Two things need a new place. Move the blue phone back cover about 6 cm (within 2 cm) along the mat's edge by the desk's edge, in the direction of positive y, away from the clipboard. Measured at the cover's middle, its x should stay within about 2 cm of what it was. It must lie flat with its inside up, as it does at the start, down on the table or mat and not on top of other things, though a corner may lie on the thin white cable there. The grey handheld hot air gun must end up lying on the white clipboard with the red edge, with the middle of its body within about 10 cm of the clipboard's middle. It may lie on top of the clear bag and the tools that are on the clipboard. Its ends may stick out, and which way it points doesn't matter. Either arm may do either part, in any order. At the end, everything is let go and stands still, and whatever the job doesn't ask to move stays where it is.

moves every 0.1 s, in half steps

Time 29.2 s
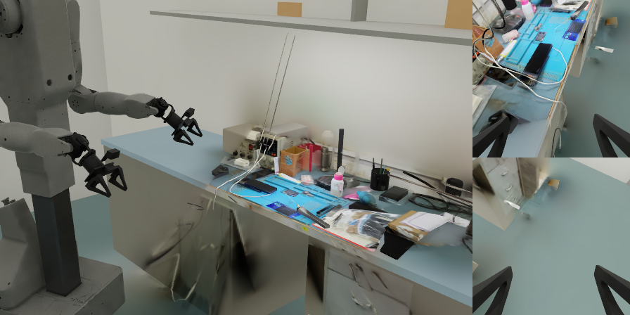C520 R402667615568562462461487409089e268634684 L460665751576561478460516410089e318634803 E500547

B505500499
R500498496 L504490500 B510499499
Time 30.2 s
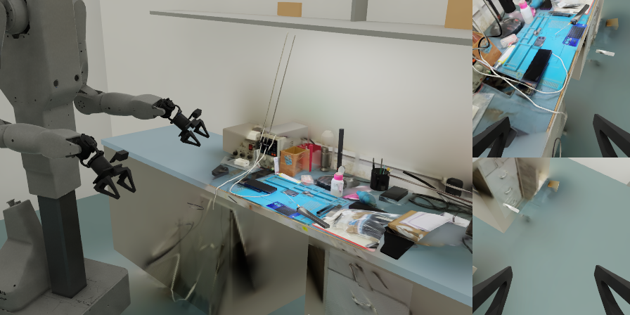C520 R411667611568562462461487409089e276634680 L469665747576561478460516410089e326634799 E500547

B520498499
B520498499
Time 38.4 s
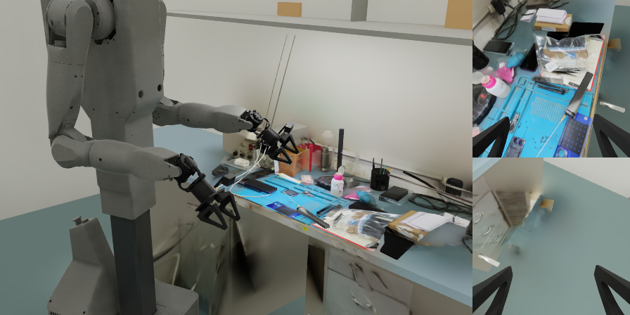C520 R498667559567562459457487410089e366634632 L561665692575561475457516411089e420634749 E500547

B520498499
B520498499
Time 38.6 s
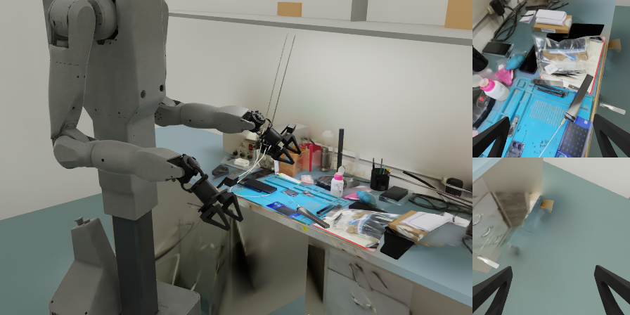C520 R500667557567562459457487410089e368634631 L563665691575561475457516411089e422634748 E500547

B520498499
B520498499
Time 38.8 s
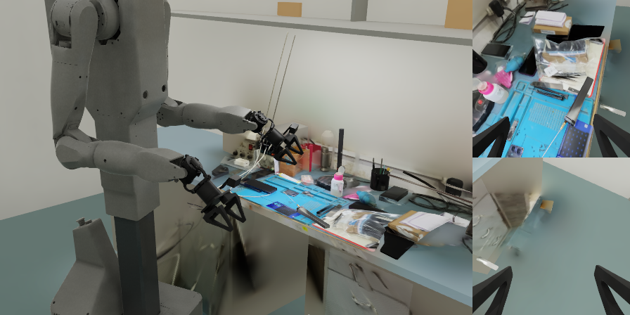C520 R502667556567562459457487410089e370634630 L565665689575561475457516411089e425634746 E500547

B520498499
B520498499
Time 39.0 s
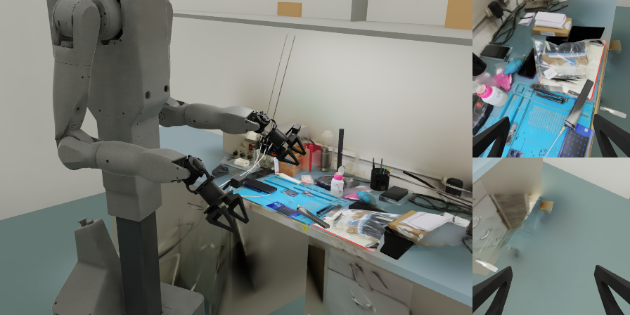C520 R504667555567562459457487411089e372634629 L567665688575561475457516411089e427634745 E500547

B520498499
B520498499
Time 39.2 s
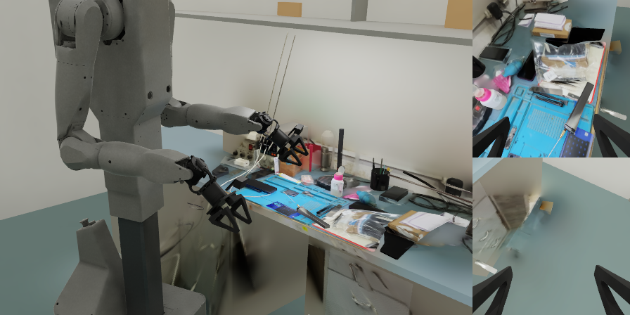C520 R506667554567562459457487411089e374634628 L569665687575561475457516411089e428634744 E500547

B520498499
B520498499
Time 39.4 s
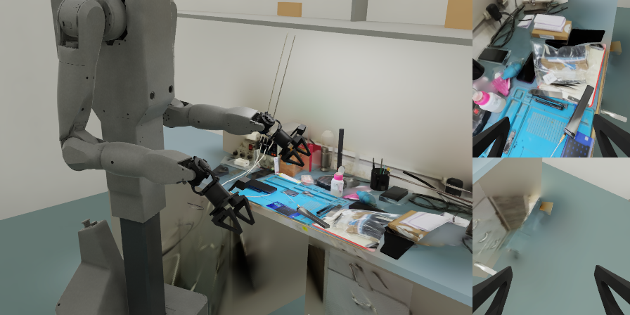C520 R509667552567562459457487411089e377634626 L572665685575561475457516411089e431634743 E500547

B520498499
B520498499
